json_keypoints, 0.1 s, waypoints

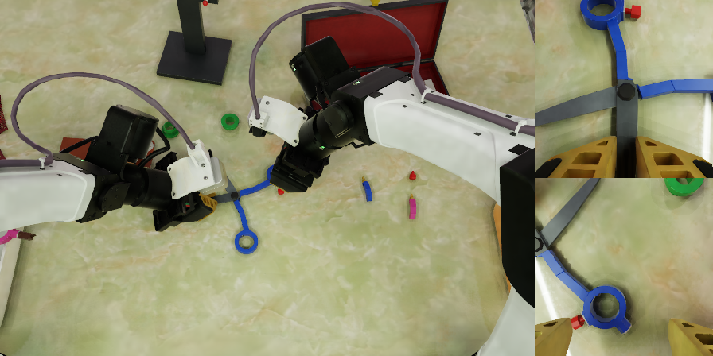R 343 -58 48, 15 37 -92, 94 -34 1, 62. L 286 66 15, 14 -69 -71, -98 -22 1, 12. Camera 2 3 707, 42 -4 -91, -2 -100 4
{"right": {"points": [325.7, -102.7, 157.6, 304.5, -43.9, 47.2, 381.7, -72.2, 47.9]}, "left": {"points": [269.3, 148.9, 99.9, 270.7, 62.3, 15.3, 302.3, 69.3, 14.8]}}

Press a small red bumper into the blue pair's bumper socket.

{"right": {"points": [336.1, -103.1, 149.2, 288.7, -49.7, 43.9, 373.5, -44.3, 42.7]}, "left": {"points": [268.8, 148.0, 100.7, 276.7, 63.5, 15.2, 296.2, 68.0, 14.9]}}
